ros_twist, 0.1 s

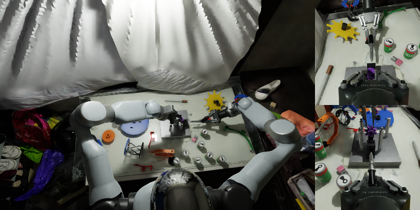R 476 -291 64, 0 77 -64, 100 0 0, 17. L 473 -139 131, 10 -64 -76, -99 -1 -12, 19. Camera 14 46 1230, 46 -3 -89, -8 -100 0

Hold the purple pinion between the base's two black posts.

right_twist: {linear: {x: -0.002, y: 0.003, z: -0.002}, angular: {x: 0.00, y: 0.00, z: 0.00}}
right_gripper: {position: 0.000}
left_twist: {linear: {x: 0.001, y: 0.005, z: -0.025}, angular: {x: 0.02, y: -0.02, z: 0.00}}
left_gripper: {position: 0.000}
